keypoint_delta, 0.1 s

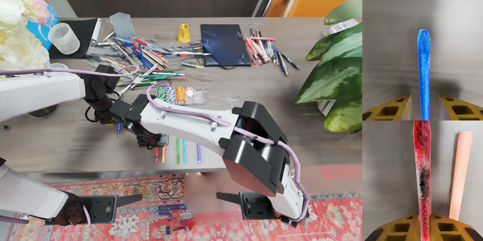R -87 539 155, 0 100 0, 100 0 3, 8. L -244 540 242, 0 100 0, 100 0 7, 25. Camera 553, 1 91 42, 100 -1 0

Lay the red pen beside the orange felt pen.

R500500500508500500492500500 L500500500496500500504500500
